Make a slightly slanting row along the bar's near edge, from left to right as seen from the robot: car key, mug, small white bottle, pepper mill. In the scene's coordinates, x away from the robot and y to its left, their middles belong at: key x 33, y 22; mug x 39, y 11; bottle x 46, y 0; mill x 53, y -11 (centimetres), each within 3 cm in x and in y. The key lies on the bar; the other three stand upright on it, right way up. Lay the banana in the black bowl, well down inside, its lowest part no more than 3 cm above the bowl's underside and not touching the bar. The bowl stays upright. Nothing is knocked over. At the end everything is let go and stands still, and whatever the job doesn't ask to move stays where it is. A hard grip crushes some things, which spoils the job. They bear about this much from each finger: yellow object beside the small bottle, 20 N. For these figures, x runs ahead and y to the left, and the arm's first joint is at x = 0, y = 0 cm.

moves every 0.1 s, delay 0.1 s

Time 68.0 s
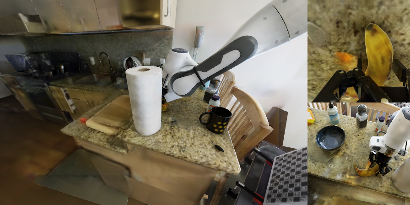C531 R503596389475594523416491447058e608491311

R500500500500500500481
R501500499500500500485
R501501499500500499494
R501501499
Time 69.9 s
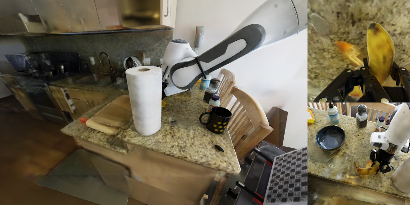C531 R503589389475594523416491447040e610489309

R502491500
R502492500
R502494501
R501498501
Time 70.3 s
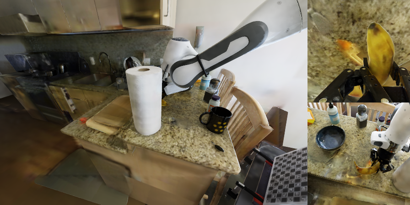C531 R503587389475594523416491446040e611489309

R501500501
R501502501
R501502501
R500502500
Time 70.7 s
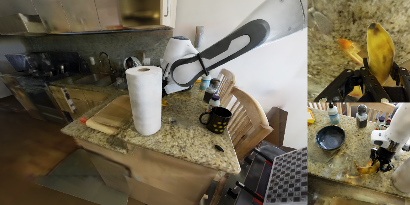C531 R503586389475594523416491446040e611488309

R500502500
R500502500
R500502500
R500502500
R500502500
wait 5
R505494509501501500500
R511487516502503500500
R522477530504505499500
R530467540506507498500
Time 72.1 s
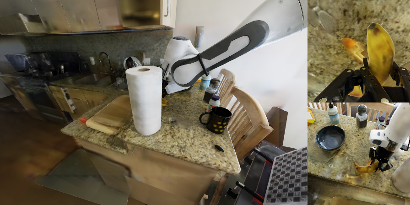C531 R505586392477594525415493447039e611488309

R537462548507510498500
R541461552507511497500
R543465554507512497500
R544469555507512497500
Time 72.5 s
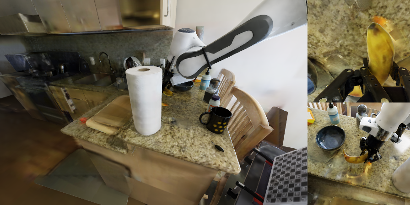C531 R516577407481592534412499453039e614487309

R544476557508512498500
R544480558508512498500
R543486559509512498500
R541489561509512499500
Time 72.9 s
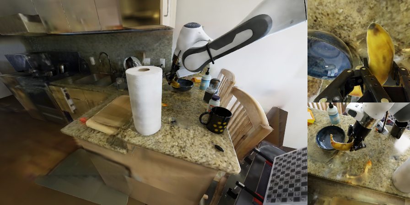C531 R531570424489589544407506464039e617486311

R538494562510512499500
R535498563511511500500
R529500558511509501500
R524501553510508501500
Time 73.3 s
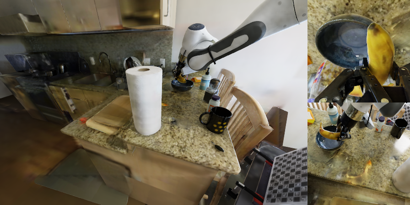C531 R546568441497585552404512475039e617487314

R516500543508506502500
R510499535507505502500
R502498525505503502500
R497497517504502502500
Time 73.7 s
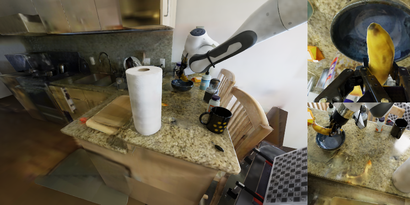C531 R553569451501582558403514482039e616490318

R494497512503501502500
R494496510502501502500
R495497509502500502500
R495497509
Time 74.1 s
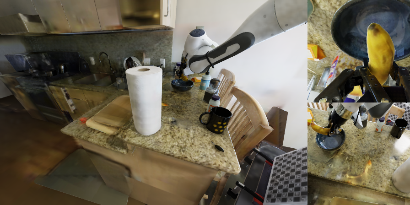C531 R553569453502581559402514483039e615491318

R496499507
R497500505
R498501503
R498500501
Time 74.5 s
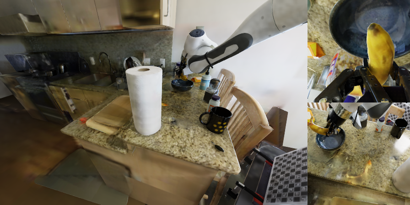C531 R553568455501580560402513483039e614491319

hold
hold
hold
hold
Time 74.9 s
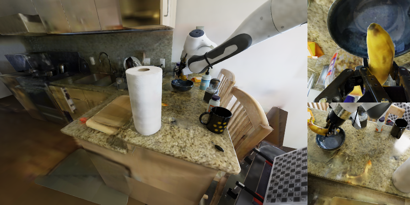C531 R552568455500580560402513483039e614492320

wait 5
R501509498
R501518498
R501529498
R501538498
R501539499
R502536499
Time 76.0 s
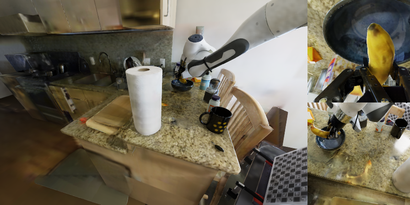C531 R552574455500580560402513483039e613493321

R502530500
R503524500
R503517500
R504513500
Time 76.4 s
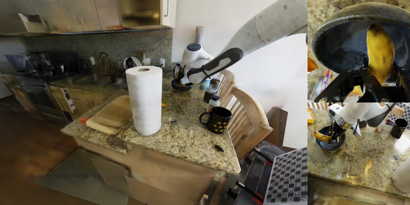C531 R551584455500581559402513483039e611496323

R504508500501501500513
R504505500501501500513
R504503499501501500510
R504503499
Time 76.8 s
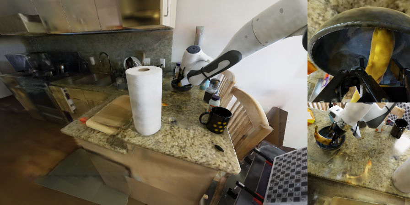C531 R551586455500580560402513483052e610497323

R504504499
R503504498
R502503497
R501503497
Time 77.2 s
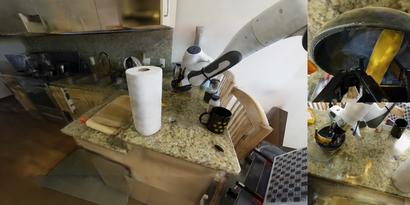C531 R552587455500580560402513484052e610497323

R500501498
hold
hold
hold
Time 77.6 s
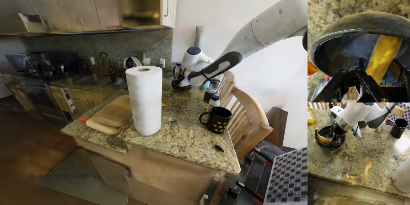C531 R552587454501580560402513484052e610496322

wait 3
R500490493
R500480486
R500464474
R502452462
R505450455
R508452453497501499500
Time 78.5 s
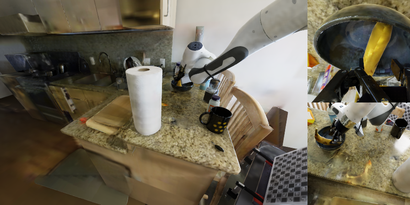C531 R550578451499578562402513483052e612493318

R510463459496501499500
R511472465496501499500
R511485476497501499500
R510494483497501498500
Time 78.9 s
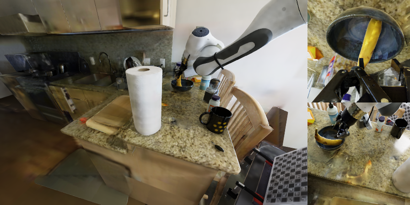C531 R550566441499579562402512483052e618485311

R508500489497501498500
R507502491498501498500
R506501492498501498500
R505500493
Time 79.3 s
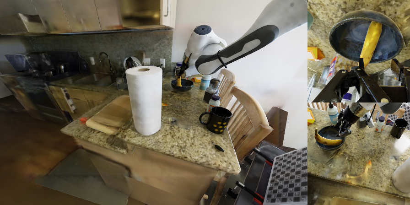C531 R551565440499579561402512483052e620484310

R504498494
R503498495
R502498497
R501500498
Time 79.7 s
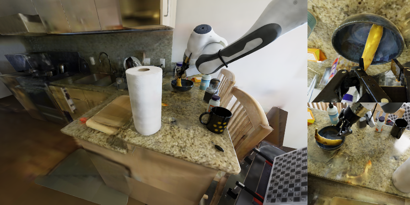C531 R552565438500580560402513484052e621483309

hold
hold
hold
hold
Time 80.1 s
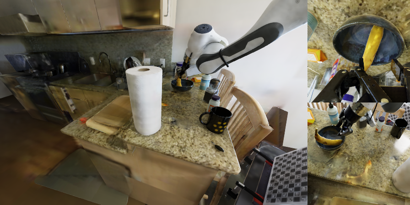C531 R552565438501580560402513484052e621483309

hold
hold
hold
hold
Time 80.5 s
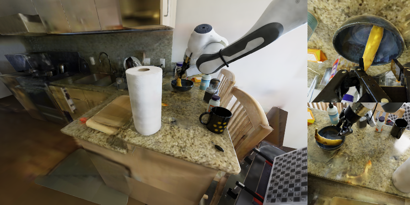C531 R552565438501580560402513484052e621483309

hold
hold
hold
hold
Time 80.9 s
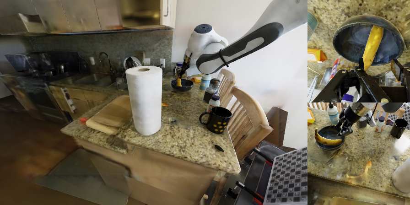C531 R552565438501580560402513484052e621483309

hold
hold
hold
hold
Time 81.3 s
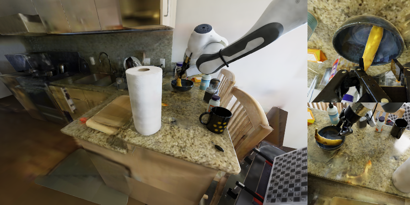C531 R552565438500580560402513483052e621483309

done
